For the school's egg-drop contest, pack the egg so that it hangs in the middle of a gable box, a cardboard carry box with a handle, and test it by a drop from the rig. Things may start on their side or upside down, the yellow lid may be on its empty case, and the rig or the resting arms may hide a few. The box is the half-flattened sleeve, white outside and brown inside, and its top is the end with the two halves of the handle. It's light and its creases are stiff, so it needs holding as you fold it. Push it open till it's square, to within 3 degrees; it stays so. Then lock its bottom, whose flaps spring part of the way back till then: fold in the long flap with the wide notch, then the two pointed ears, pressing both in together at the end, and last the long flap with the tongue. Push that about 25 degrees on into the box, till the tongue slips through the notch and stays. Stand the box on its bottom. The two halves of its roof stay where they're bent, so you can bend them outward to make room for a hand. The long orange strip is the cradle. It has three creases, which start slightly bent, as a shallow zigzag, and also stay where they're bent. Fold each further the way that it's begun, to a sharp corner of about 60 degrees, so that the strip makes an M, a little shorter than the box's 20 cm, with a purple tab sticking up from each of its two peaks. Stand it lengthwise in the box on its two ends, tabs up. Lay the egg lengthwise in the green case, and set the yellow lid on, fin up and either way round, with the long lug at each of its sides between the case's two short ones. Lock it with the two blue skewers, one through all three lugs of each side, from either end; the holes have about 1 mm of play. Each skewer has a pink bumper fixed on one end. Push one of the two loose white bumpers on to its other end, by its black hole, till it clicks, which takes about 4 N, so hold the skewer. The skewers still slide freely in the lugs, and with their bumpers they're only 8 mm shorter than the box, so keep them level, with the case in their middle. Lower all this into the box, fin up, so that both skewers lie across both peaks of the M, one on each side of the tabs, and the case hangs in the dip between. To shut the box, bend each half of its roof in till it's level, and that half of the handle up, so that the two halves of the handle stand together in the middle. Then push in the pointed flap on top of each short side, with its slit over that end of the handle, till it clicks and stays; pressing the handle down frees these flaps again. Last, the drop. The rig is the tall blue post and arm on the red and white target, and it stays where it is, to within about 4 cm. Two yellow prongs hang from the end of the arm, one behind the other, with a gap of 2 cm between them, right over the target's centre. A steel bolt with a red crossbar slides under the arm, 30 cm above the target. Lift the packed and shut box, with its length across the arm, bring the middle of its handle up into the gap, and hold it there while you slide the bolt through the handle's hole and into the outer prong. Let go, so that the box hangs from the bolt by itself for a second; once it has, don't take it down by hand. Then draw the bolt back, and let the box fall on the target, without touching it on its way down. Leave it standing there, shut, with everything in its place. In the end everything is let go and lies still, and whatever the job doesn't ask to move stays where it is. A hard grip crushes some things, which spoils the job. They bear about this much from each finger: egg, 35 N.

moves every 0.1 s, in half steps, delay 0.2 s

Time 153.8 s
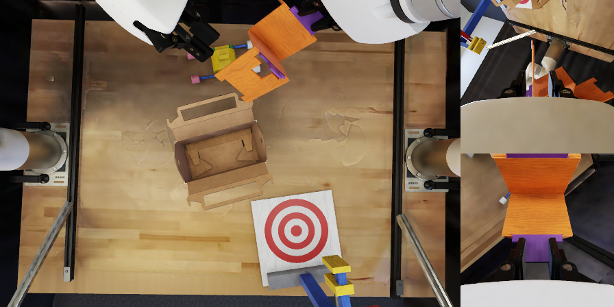C588 R534613303461589524429455553023e656575246 L495618295573553456522542588029e364574260

R441536391471540480490 L508600534514494537500
R431536382473542480490 L514618531517494543500
R431534384475544479490 L516622535521494545500
R437530394481538479490 L516626535521492547500
